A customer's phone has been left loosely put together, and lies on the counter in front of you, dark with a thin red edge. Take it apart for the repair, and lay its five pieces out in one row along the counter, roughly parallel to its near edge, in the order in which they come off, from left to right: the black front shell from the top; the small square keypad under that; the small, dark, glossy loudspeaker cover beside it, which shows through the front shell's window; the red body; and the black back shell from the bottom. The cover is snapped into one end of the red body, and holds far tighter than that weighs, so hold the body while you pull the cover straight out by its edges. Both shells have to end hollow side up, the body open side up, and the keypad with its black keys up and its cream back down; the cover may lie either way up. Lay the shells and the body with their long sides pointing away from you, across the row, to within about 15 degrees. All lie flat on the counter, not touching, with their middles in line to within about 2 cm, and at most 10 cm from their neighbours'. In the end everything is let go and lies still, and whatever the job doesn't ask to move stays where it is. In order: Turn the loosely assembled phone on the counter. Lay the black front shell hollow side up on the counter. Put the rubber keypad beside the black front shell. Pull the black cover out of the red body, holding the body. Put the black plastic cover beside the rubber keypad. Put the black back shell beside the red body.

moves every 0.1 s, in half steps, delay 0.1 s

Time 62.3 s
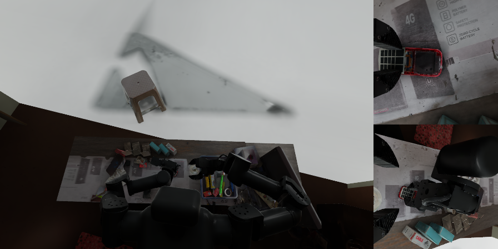C567 R503786295433574501502501600065e612722246 L473840301500600500533500594033e407758260

L500498500500500500517
L500498500500500500513
L500498500500500500505e493488518
L500500500e493486522
L498500504
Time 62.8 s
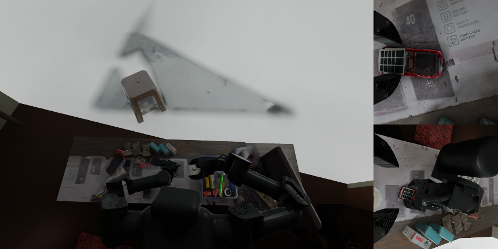C567 R503786295433574501502501600065e612722246 L473840301500600500533500594048e407757261

L500504500
L500506496
L500506496498500500485e495490514
L500504496498500498485e495490514
L498500500500500500488
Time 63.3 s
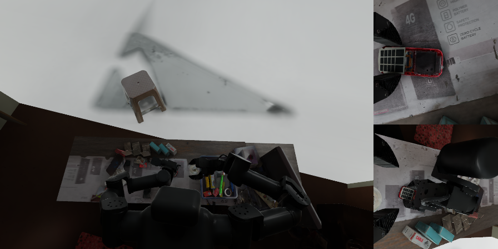C567 R503786295433574501502501600065e612722246 L473841301501600499534500594043e406756263

L498500500500498500495
L500500498500500500495
L500500498500500500495
L500488500500500500505
L498476500
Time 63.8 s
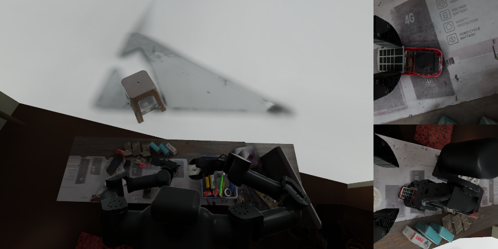C567 R503786295433574501502501600065e612722246 L473840301501600499534500594039e406755264

L500468502
L500468500
L500482502e493484522
L498494502e495486518
L496498502
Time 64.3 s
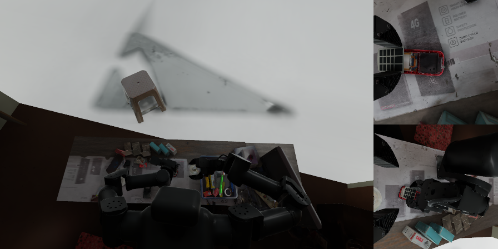C567 R503786295433574501502501600065e612722246 L473834301501600499533500594039e404753267

hold
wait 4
L481500481500494500500
L464498460500488500500
R470504506500504494492 L459502450498490500500
R443508513499508490492 L469502454498492500500
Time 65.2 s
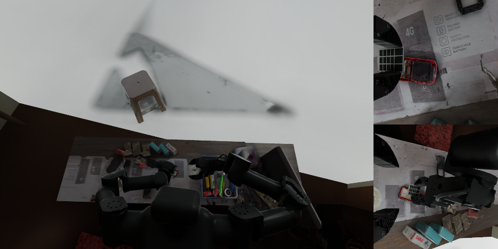C567 R502786295434575502503501600065e610723248 L468834297501600500529500596039e400752265

R419502511500506494494 L472500462500492500500e473492486
R423504513498508492500 L472500462500492500500e473492486
R425506513498508492500 L470500462498492500500
R425504515500506492500 L472500464498492500500
R429516514500508492500 L470500462498492500500
